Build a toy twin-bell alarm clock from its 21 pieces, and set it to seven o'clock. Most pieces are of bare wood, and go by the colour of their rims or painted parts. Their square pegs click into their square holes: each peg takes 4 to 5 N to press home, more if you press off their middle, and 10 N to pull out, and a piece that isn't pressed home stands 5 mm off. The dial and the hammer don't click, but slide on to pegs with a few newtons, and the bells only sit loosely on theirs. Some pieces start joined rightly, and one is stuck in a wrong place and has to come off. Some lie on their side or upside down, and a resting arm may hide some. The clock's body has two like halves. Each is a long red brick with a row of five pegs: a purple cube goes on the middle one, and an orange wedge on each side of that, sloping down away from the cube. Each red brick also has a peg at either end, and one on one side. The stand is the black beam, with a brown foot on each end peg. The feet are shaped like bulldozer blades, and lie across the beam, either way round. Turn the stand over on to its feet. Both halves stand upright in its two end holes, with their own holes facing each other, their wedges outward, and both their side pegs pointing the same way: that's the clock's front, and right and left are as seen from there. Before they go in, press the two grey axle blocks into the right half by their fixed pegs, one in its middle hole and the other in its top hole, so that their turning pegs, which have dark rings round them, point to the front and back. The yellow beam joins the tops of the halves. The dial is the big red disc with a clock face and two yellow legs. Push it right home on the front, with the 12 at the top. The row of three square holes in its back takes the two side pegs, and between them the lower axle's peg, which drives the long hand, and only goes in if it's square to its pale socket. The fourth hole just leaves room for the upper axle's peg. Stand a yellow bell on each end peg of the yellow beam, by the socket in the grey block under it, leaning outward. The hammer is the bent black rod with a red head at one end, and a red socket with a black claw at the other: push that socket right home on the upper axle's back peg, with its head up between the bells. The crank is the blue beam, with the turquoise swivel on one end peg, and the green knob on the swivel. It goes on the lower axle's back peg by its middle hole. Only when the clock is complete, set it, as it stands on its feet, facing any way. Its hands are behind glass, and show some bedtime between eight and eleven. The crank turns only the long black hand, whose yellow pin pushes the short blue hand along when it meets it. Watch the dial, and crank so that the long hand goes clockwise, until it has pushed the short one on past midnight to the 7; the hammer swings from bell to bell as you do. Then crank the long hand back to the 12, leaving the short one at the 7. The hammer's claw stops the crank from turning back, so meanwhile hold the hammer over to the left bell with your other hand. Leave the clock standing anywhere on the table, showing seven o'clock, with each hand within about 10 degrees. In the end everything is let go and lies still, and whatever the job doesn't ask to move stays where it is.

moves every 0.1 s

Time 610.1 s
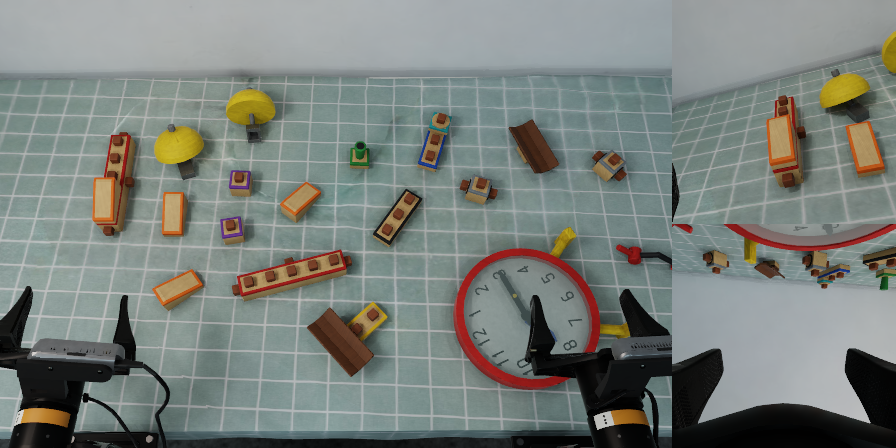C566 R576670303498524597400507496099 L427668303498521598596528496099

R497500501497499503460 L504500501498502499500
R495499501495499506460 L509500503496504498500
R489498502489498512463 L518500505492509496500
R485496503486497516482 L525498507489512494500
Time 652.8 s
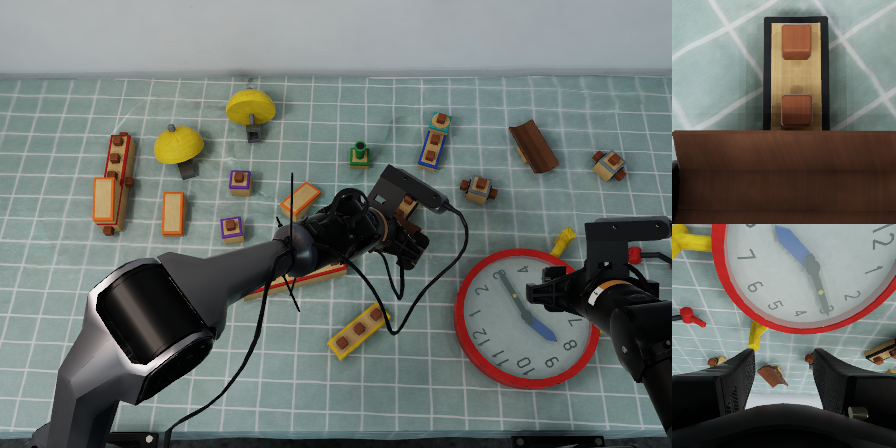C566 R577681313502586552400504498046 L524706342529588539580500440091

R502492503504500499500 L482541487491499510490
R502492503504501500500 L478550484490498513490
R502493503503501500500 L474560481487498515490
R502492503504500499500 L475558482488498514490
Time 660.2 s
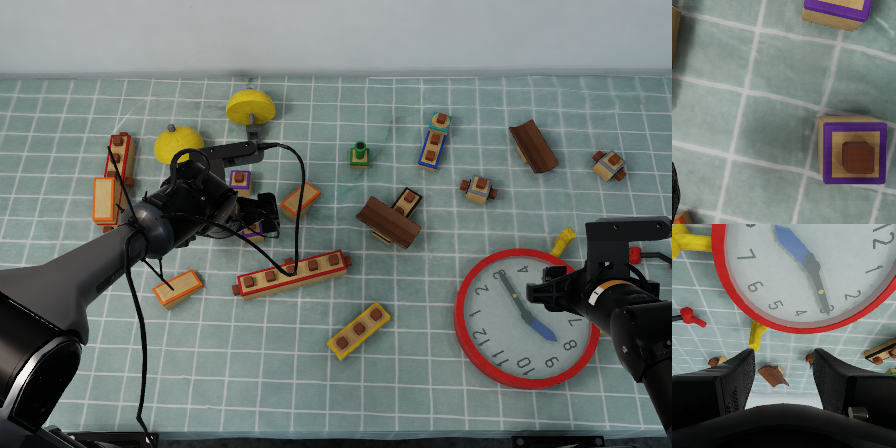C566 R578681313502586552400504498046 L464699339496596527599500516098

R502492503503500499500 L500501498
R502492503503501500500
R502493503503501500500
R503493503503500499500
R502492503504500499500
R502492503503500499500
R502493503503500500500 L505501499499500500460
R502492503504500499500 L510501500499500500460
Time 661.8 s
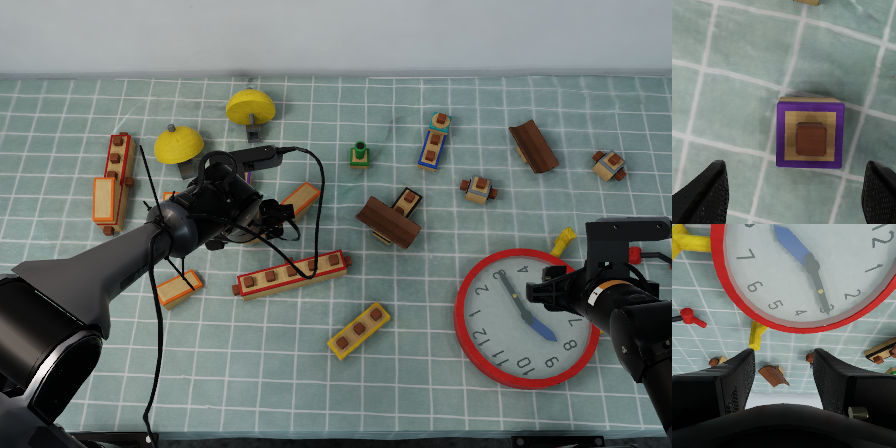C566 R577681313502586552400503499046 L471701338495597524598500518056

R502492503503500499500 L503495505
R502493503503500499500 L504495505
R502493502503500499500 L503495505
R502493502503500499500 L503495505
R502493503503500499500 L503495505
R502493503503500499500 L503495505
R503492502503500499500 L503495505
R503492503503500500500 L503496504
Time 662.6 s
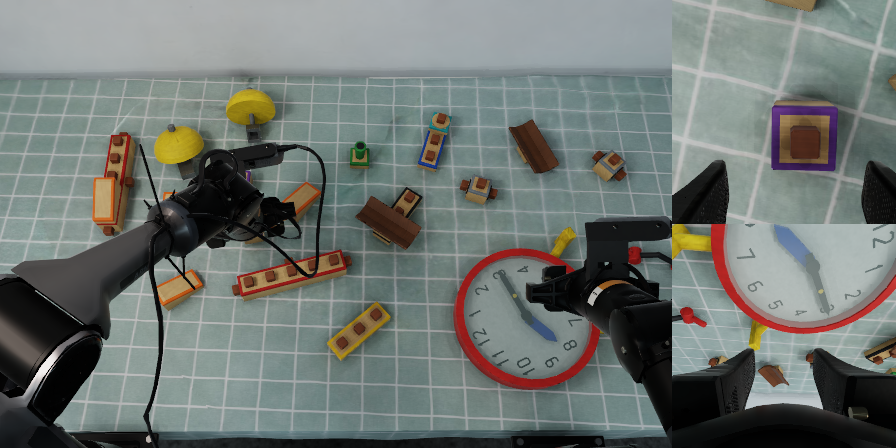C566 R577681313503585552400504499046 L471700339496597525598500518056

R502493503503500500500 L502498502
R502493502503500500500
R502492503503500500500
R502492503503500499500
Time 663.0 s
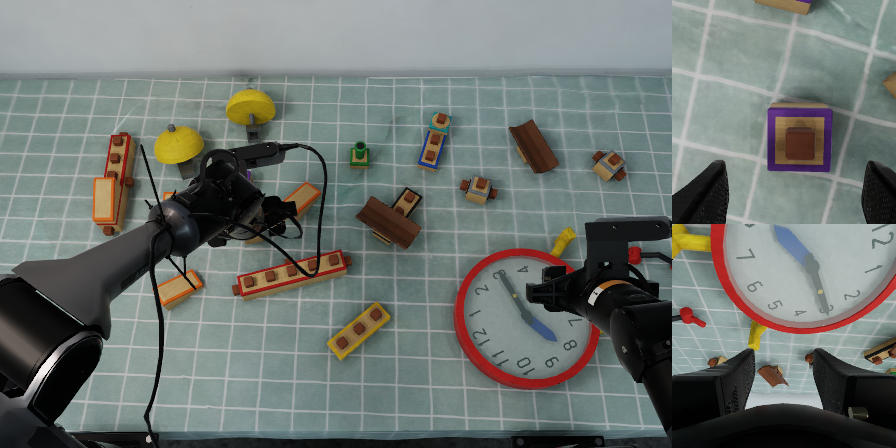C566 R577681313502586552400503498046 L472700339496597525598500518056

R502492503503500499500
R502492503504500500500
R502492503503500499500
R502493503503500499500
R502493503503501500500
R503492503503501500500
R502492503504500499500
R502493503503500499500
R502493503503500500500
R502492503503500500500 L500503501
R502492503503500500500 L500505503
R502493503503501499500 L500508503
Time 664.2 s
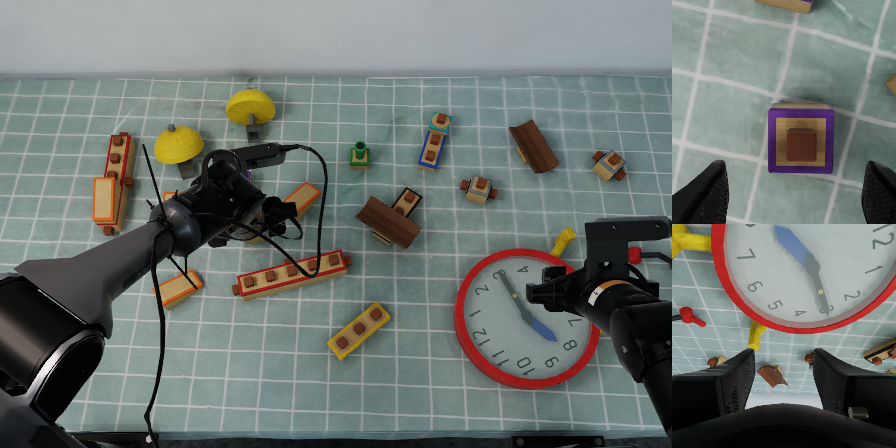C566 R577681313502586552400504498046 L471701339495597525598501517056

R502492503504501499500 L500509504
R502492503504501500500 L500509505
R502493503503500500500 L499507504
R502493502503500499500 L499507503
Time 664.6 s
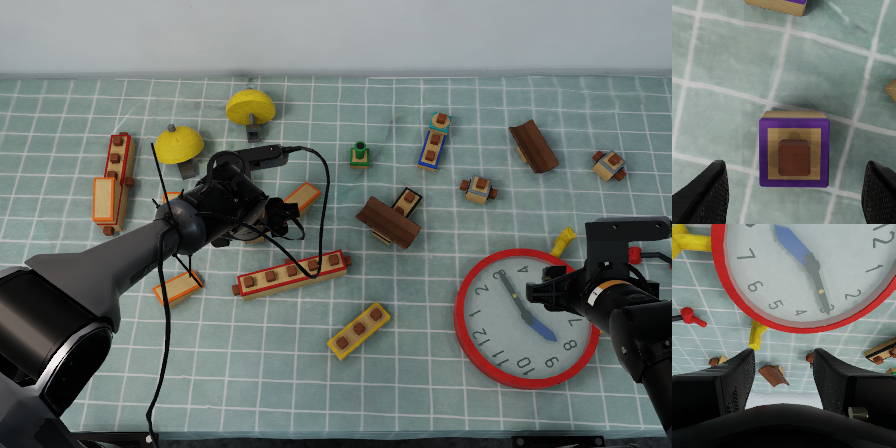C566 R577681313503585552400504499046 L472703340495597525599500517056

R502492503503500499500 L498508503
R502493503503500500500 L498509503
R502493502503500500500 L497510503
R502493502503500500500 L497509502
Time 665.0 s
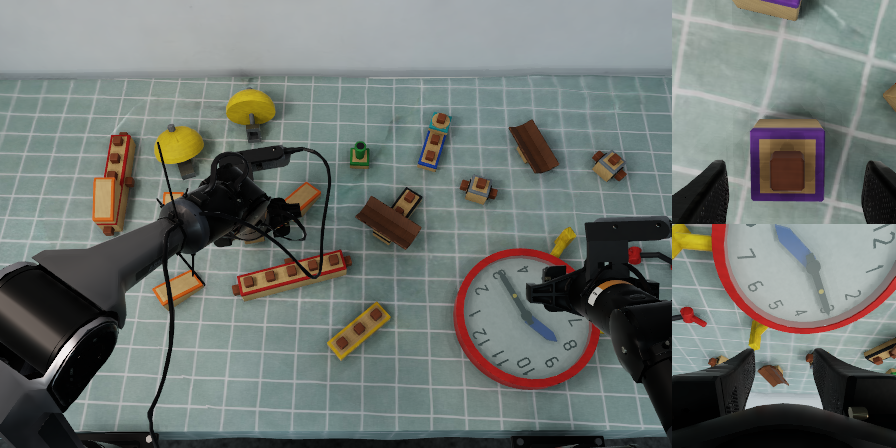C566 R577681313503586552400504498046 L473705341496597526599500516056

R502493503503500500500 L496510502
R502492503503500499500 L496510501
R502492503503500499500 L495511501
R502492503503500500500 L495511501
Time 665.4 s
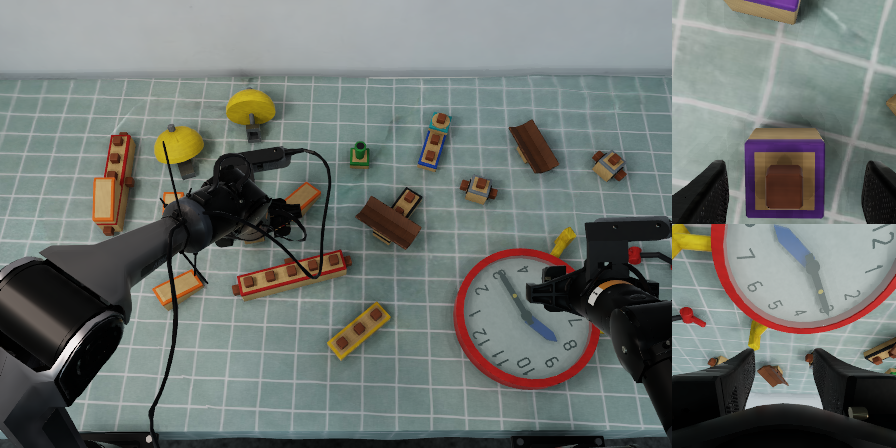C566 R577681313502586552400504498046 L473707342496597526599500516056

R502493503503500500500 L495510501
R502493503503500499500 L496507500
R502492503503500499500 L496505499
R502492503503501500500 L496504499
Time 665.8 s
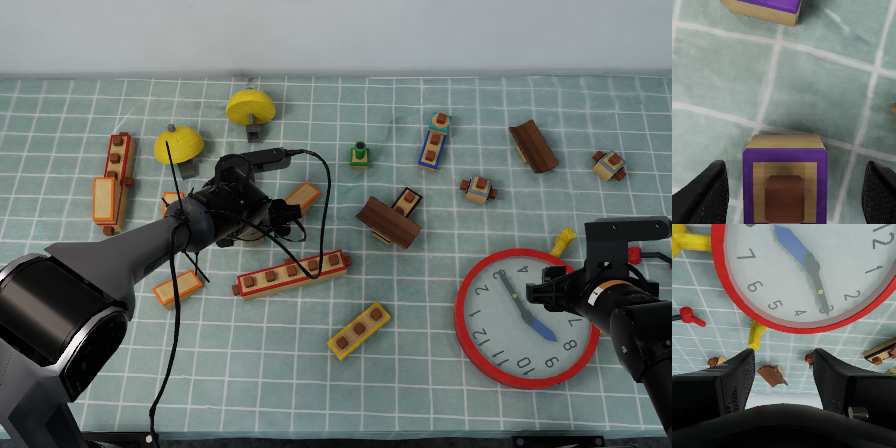C566 R577681313502586552400504498046 L473708342496597526599500516056

R502492503504501500500 L496504499
R502493503503500500500 L496504499
R502492503503500499500 L496504499
R502492503504500499500 L496503499
R502493503503501500500 L496503499
R502493503503501500500 L498502499
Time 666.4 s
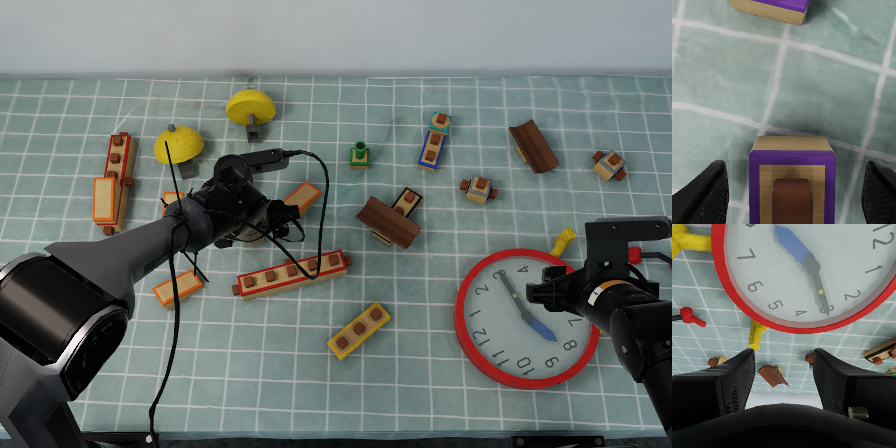C566 R577681313502586552400504498046 L472709342496597526599500517056

R502492503503500499500 L498501499
R502492503503500499500
R502492503503500499500
R502493503503500500500
R503493503503500500500
R502492503503500500500
R502492503503500499500
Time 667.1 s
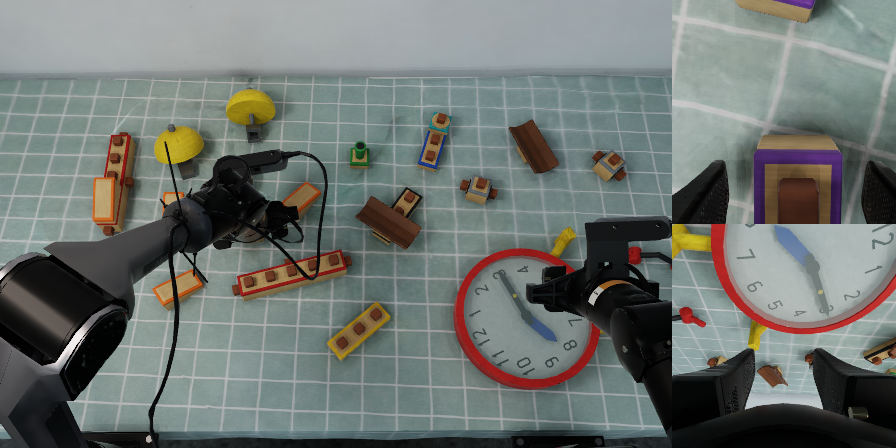C566 R577681313502586552400503498046 L471709342495597525599500517056

R502492503504501499500
R502492503504501500500
R502493503503501500500
R502493503503500499500
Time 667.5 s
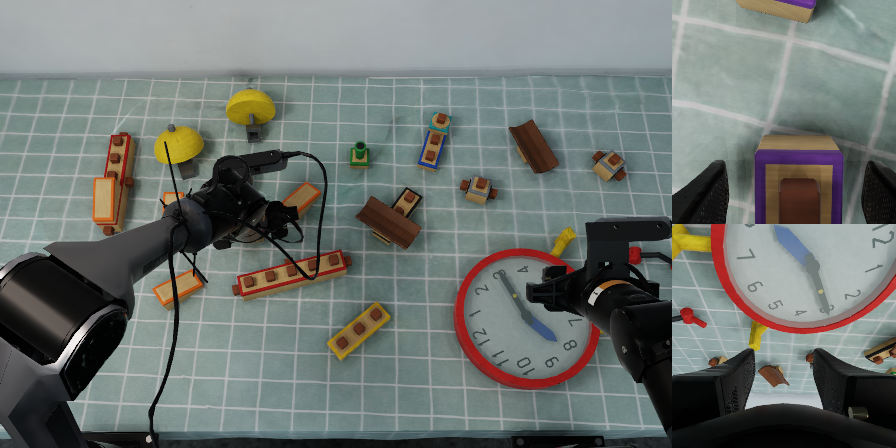C566 R577681313502586552400503499046 L471709342495597525599500517056

R502492503503500499500
R502492503503500499500
R502493503503500499500
R502493503503500499500
R502492503503500499500
R502492503503500499500 L500500500500500500460
R503493502503500499500 L500500500500500500460
R503493502503500500500 L500500500500500500460
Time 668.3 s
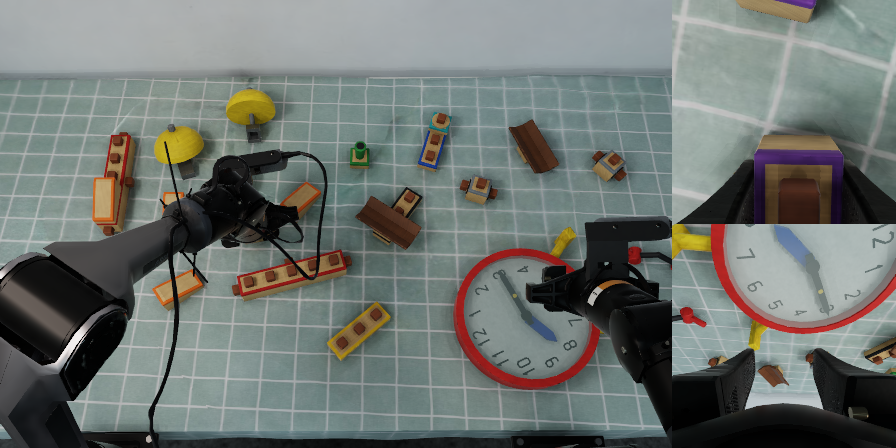C566 R577681313502586552400504499046 L471709342495597525599500517031

R503493503503500500500 L501500500500500500470
R502493503503500500500 L500500500500500500470
R502492503503500499500 L500500500500500500470
R502492503503500499500
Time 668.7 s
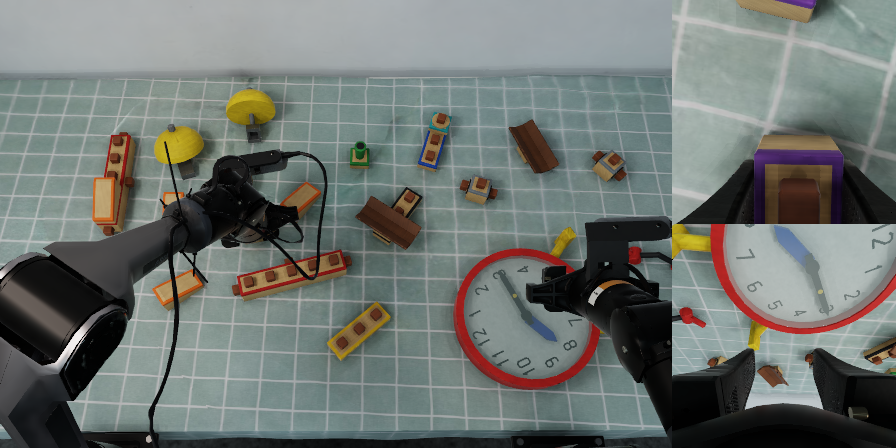C566 R577681313502586552400503498046 L471709342495597525599500517031

R502492503504500499500
R502492503503500499500
R502493503503500499500
R502493503503501500500
R502492503503501500500
R503492503503500499500
R502492503503500499500
R502492503503500499500
R502492503503500500500
R503492503503500499500
R502493503503500499500
R502493503503500499500
R502492503503500500500
R502492503503500500500
R502493503503500500500
R502492503504501500500
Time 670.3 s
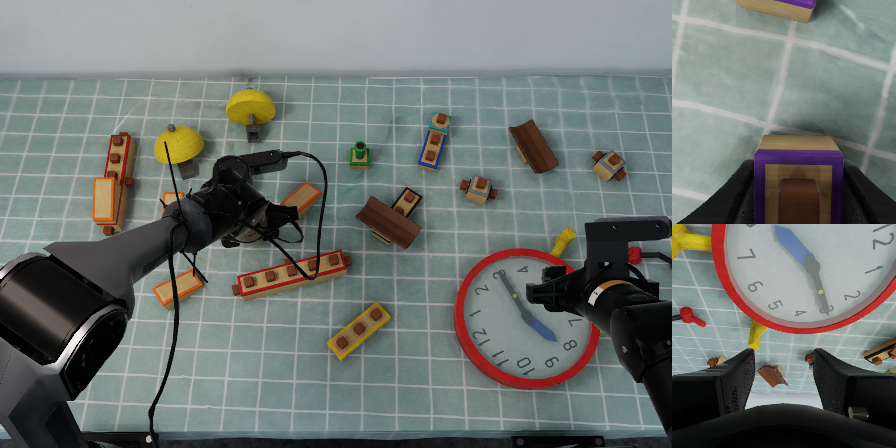C566 R577681313502586552400504498046 L471709342495597525599500517031

R502492503504501499500
R502493503503501500500
R502492503503500500500
R502492503503500499500
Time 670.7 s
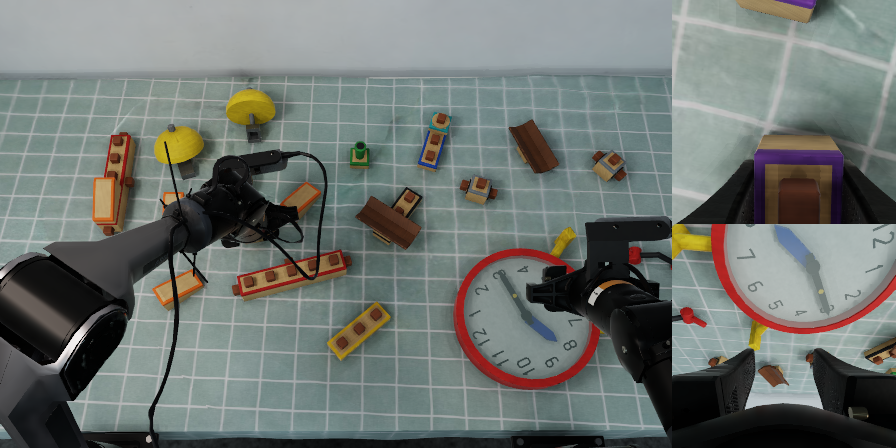C566 R577681313502586552400504499046 L471709342495597525599500517031

R502493503503500499500
R502492503503500500500
R502492503503500499500
R502493503503500499500
R502493503503500500500 L501493500
R502492503503500500500 L501486500
R501492503503500500500 L507475494
